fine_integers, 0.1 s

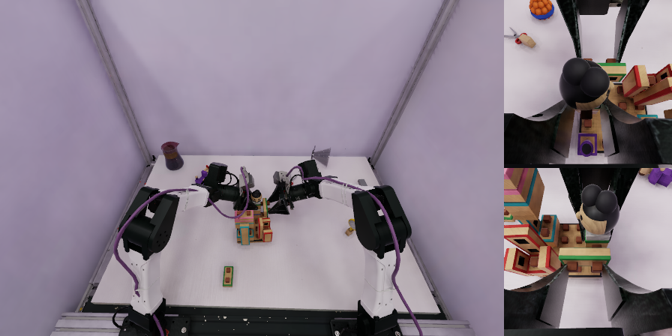R 384 -40 104, -6 94 -33, 100 6 -1, 45. L 396 15 100, 7 -95 -32, -100 -7 0, 31. Camera -126 16 825, 70 2 -71, 2 -100 -1
38356,-3953,10371,-13997,-14795,-9889,4467,39579,1494,9954,15008,-14021,10878,3096

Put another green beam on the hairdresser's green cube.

38187,-3414,10148,-13879,-14826,-9866,0,39225,1828,8789,15465,-13881,10482,0
